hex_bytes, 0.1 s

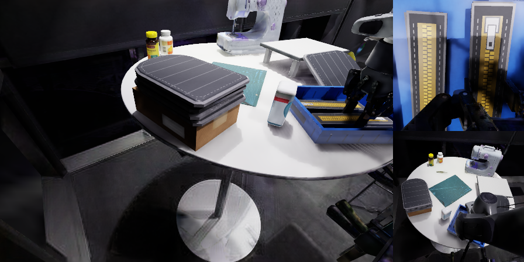R 382 243 369, 0 100 0, 5 0 -100, 43. Camera 273, 2 63 78, 100 -4 0

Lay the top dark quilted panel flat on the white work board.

8008008007FE7F680456E
